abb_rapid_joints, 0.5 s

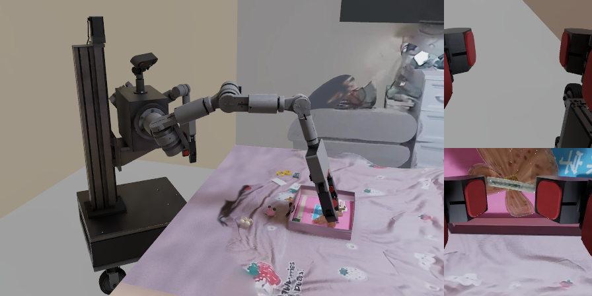R joints 26 61 -92 -24 -15 -70 16, 605 -854 36, 26 -21 -94, 67 74 2, 34. L joints -127 -57 131 -118 -53 116 -57, 465 425 -160, 2 -1 -100, -3 -100 1, 106. Torso joints 183. Base. Head -52 38. Camera -409 -2049 859, 38 86 -34, 91 -41 0
T_ROB_R: MoveAbsJ [26.5,61.2,-92.0,-23.9,-15.2,-70.2,16.2], vmax, fine, tool0;
T_ROB_R: g_MoveTo 33.6;
T_ROB_L: MoveAbsJ [-126.6,-57.2,130.8,-117.6,-53.5,116.4,-57.2], vmax, fine, tool0;
T_ROB_L: g_MoveTo 106.0;
Set_torso [182.8];
Set_base [0.0,0.0,0.0];
Set_head [-52.1,37.9];

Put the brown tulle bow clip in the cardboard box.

T_ROB_R: MoveAbsJ [26.4,61.2,-92.0,-23.1,-15.3,-71.3,16.1], vmax, fine, tool0;
T_ROB_R: g_MoveTo 80.4;
Set_head [-52.0,37.9];
